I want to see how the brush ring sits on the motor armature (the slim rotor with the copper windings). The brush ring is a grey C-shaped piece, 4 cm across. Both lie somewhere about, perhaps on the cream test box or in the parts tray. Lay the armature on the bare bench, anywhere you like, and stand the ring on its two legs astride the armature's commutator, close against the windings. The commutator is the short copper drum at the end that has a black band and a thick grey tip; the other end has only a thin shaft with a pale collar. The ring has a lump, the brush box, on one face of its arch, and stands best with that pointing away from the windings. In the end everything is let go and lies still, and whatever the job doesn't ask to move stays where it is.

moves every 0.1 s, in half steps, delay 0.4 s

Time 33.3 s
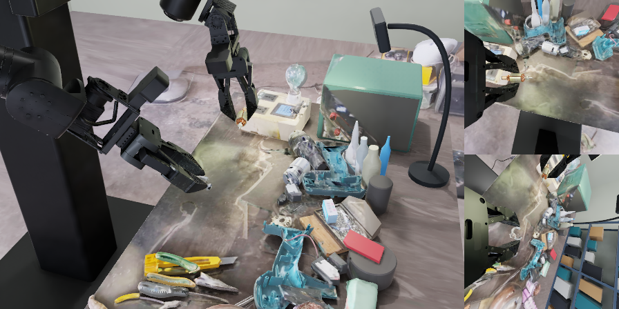C535 R486643425573568508517493402040e376544398 L504651490518598497403518514027e472561557

L466544457500492504490
L475542468499494503490
L485544478500494500490
L490540490
L494532497
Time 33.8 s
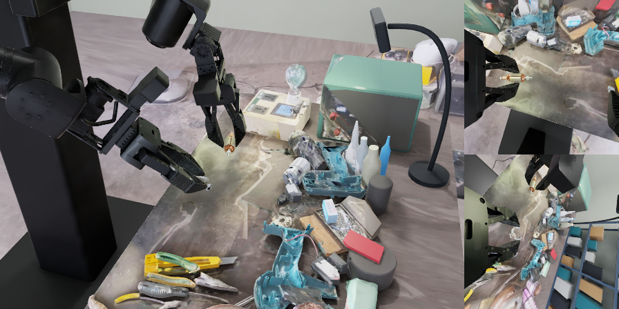C535 R486643425573568508517493402040e376544398 L498659477518598498402518508027e463567542

L498518501
L497506499
L498502497500500500526
L498502497500500500526
L497500499501500502521
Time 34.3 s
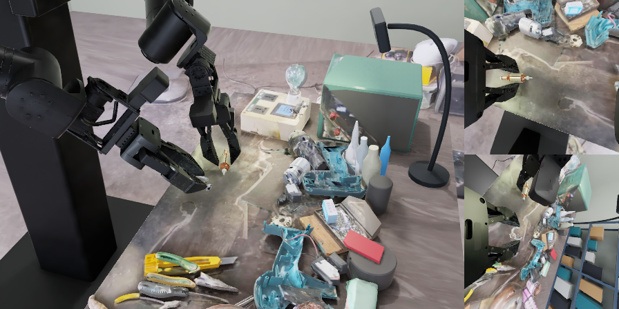C535 R486643425573568508517493402040e376544398 L495668473518598499402518505027e457568534

L498500501501502502509
hold
hold
hold
hold
